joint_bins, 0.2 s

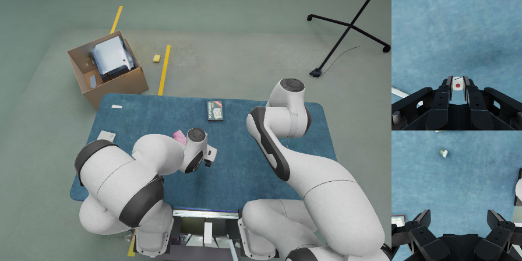R joints 1 -40 1 -153 -1 113 45, 333 -244 311, -1 -2 -100, -100 -3 1, 85. L joints -12 -7 -26 -166 -9 160 32, 275 48 80, 0 0 -100, -96 29 1, 16. Camera -84 26 1122, 47 3 -88, 4 -100 -2

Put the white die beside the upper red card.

128 128 128 128 128 128 128 255 129 128 128 128 128 128 130 1
